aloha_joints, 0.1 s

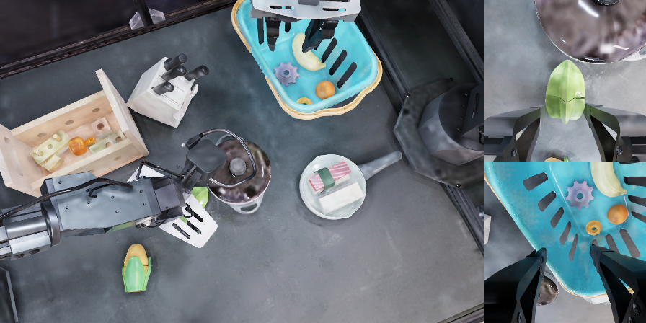R joints -41 -7 20 1 70 68, 206 -201 157, 4 9 -100, -32 -94 -9, 45. L joints 3 16 17 4 48 -32, 29 56 35, 7 -13 -99, -86 -52 1, 47. Camera -97 -1 704, 25 -10 -96, -35 -94 1
[0.049, 0.285, 0.301, 0.078, 0.845, -0.552, 0.73, -0.708, -0.120, 0.356, 0.020, 1.224, 1.192, 0.70]

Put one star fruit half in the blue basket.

[0.035, 0.174, 0.295, 0.072, 0.949, -0.540, 0.02, -0.638, -0.251, 0.422, 0.240, 1.054, 1.168, 0.76]
